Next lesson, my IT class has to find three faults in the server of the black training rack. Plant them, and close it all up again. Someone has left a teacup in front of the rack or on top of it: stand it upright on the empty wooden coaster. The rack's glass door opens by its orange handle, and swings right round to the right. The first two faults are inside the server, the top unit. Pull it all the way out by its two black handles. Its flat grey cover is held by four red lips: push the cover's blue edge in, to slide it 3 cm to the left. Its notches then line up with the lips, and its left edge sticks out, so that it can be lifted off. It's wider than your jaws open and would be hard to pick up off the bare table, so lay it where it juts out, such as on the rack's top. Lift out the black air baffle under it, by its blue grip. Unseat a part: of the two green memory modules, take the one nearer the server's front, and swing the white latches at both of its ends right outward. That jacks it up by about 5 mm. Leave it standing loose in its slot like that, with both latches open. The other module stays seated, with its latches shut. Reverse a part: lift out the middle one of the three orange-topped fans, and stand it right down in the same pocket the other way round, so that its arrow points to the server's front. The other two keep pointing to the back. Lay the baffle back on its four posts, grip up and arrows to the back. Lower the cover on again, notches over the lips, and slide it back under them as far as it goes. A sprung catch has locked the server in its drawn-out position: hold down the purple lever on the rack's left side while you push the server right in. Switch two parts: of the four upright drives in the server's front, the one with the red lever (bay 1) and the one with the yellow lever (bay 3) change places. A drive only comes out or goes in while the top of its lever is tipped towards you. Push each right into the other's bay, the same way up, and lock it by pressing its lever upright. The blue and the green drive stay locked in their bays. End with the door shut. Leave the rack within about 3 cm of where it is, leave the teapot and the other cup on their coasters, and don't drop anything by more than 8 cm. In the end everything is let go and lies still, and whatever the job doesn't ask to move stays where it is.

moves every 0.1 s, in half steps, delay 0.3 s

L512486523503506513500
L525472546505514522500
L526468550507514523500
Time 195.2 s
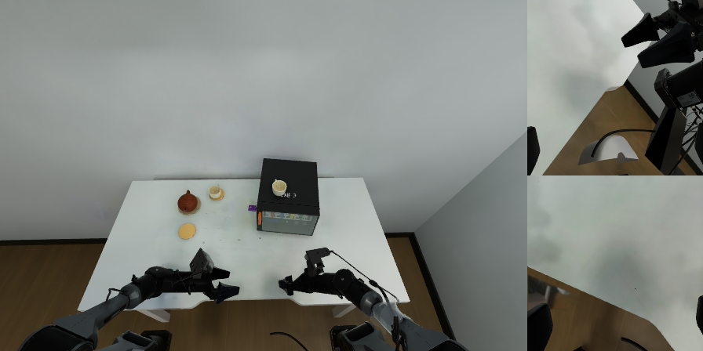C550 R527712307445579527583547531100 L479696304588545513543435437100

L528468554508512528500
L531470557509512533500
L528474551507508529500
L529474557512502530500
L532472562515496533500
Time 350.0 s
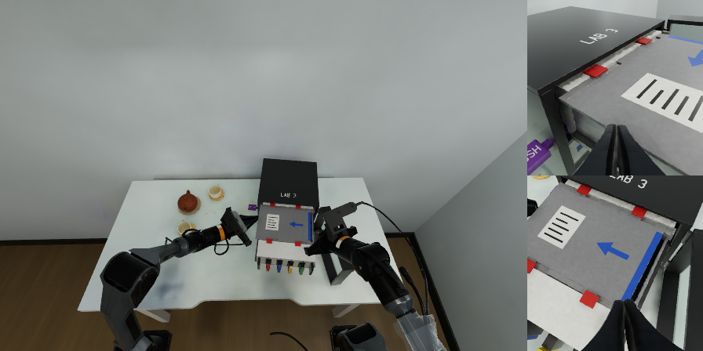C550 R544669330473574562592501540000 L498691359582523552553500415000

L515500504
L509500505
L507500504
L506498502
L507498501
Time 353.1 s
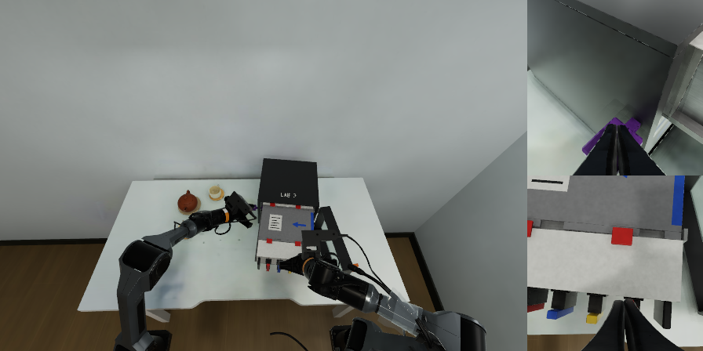C550 R532686314498588548600503498000 L492704381569546556563501423000

R500528500498506496500 L490528500
R502526501 L490528500
R500520503 L488528498
R501518506 L488528498495498503500
R502520507 L488526498495498503500
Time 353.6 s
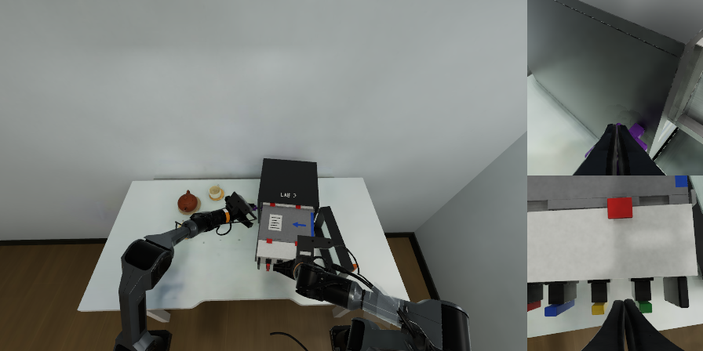C550 R530691312503590544599502489000 L492705381569544557563501422000

R504522508 L487526497495498503500
R505522509 L487526497495498503500
R505516509 L488526498495498503500
R505510507 L487526497495498503500
R503506505 L487526497495498503500
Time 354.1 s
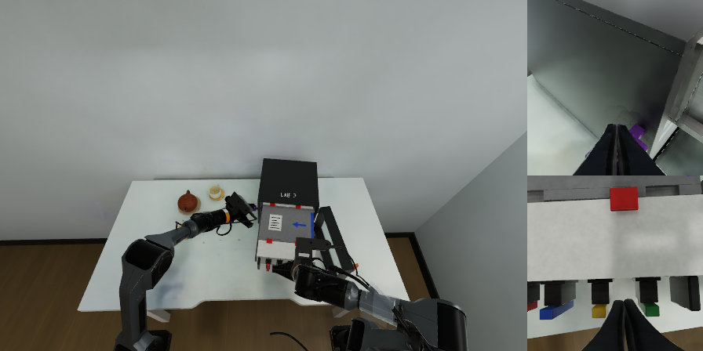C550 R530694312503590544599502489000 L492705381569544557563501422000

R505506504 L487526497495498503500
R505506504 L487526497495498503500
R505504504 L487526497495498503500
R505504504 L488524498495498503500
R505504504 L488524498495498503500
R505504504 L488522498495498503500
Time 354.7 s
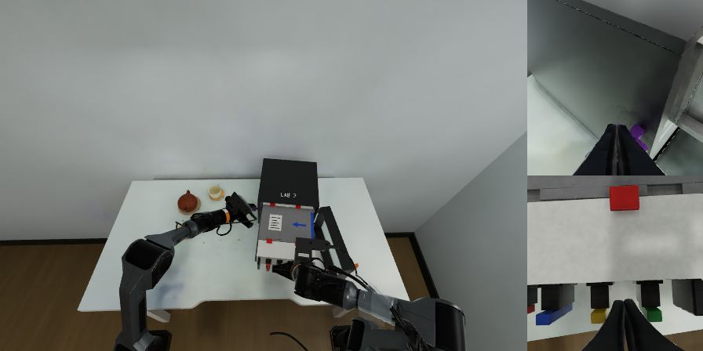C550 R530695313502590544599503489000 L492705381569544557563502422000

R505504504 L488522498495498503500
R505504504 L488522498495498503500
R504502501 L488522498495498503500
L488522498496498505500
L488522498495498503500
L487522497496498505500
L488522498495498503500
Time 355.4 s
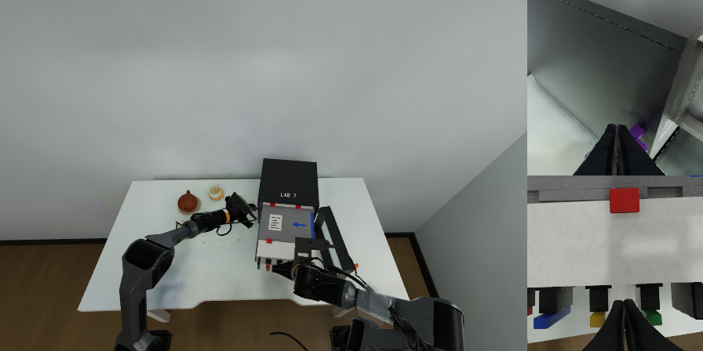C550 R530695313504589545599501489000 L492705381569544557563501422000

R503502513 L488522498495498503500
R503502525 L488522498495498503500
R502500535 L488522498496498505500
R498496540 L488522498496498505500
R497492552 L488522498495498503500
R498492563 L487522497495498503500
R500490580 L487522497495498503500
R499490592 L488520498
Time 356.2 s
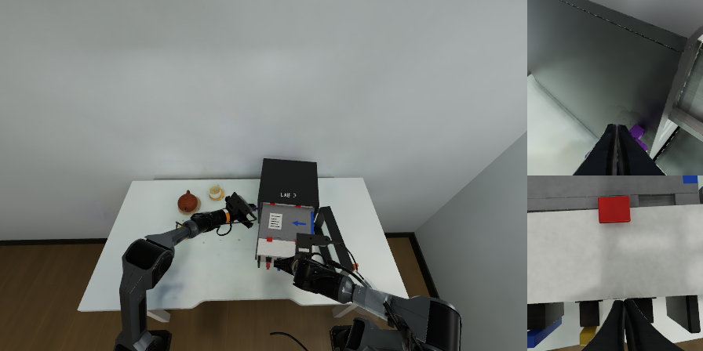C550 R532696318506590543599499488000 L492705381569544557563501422000

R498490581 L488520498
R499488584506496502500 L488520498
R499488590 L488520498
R498488581 L488520498
R499486587505498504500 L488520498
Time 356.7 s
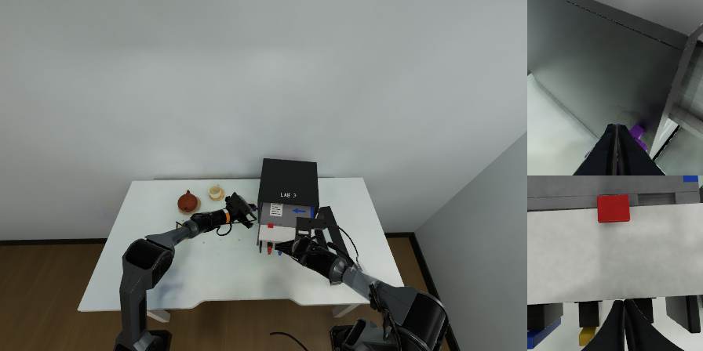C550 R534696332507590543599499488000 L492705381569544557563501422000

R498486591505498504500 L488520498
R497486583506498505500 L488520498
R499486587507496504500 L488520498
R499484592507496504500 L488520498
R497484586506496505500 L491516498
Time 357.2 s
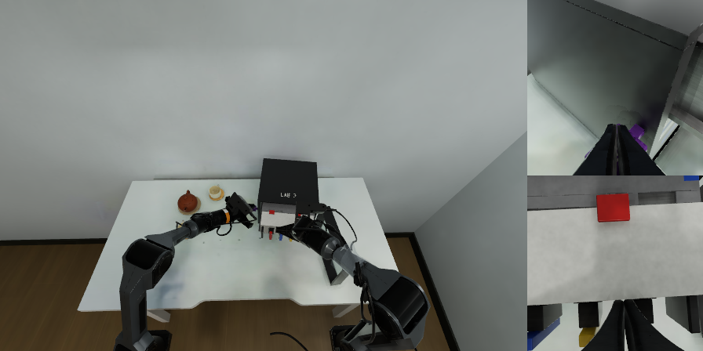C550 R535697347508591541599498487000 L492705381569544557563501422000

R497482586508496506500 L493516496
R497482586508496506500 L494514498
R498482578509498505500 L493514496
R496482571507498504500 L494514498
R494482549507498504500 L494514498
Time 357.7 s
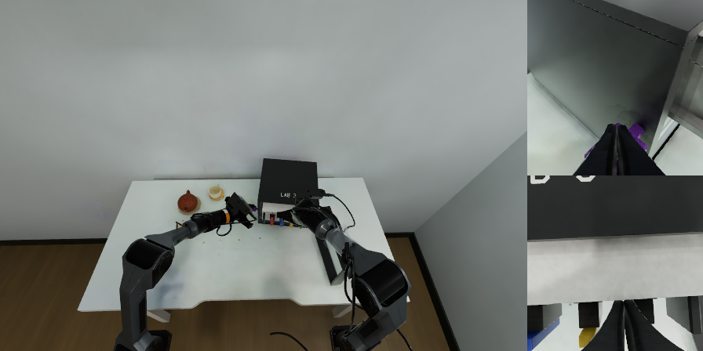C550 R537697361507591541599498488000 L492706381569544557563501422000

R493484531506498505500 L494514498
R494484521508498506500 L494514498
R494482521509498505500 L494514498
R494482521509498505500 L494514498
R494482521509498505500 L494514498
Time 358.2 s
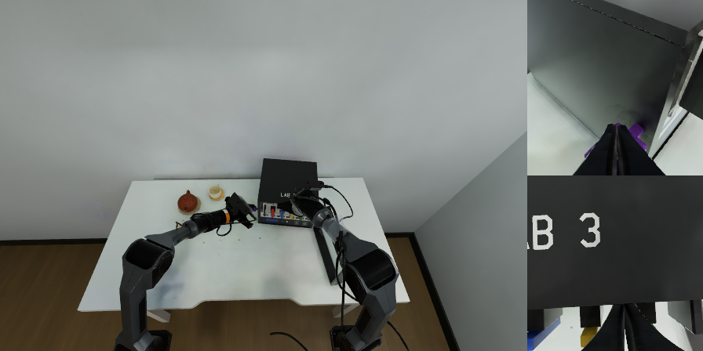C550 R537697367507591541599498487000 L492706381569544557563501422000

R490462500509498505500 L494512498
R488442477509498505500 L494512498
R477440468524498502500 L494512498
R469450462537498499500 L494512498
R465468467542498499500 L494512498
R464474478543498501500 L494512498
R474476491530498504500 L498502499
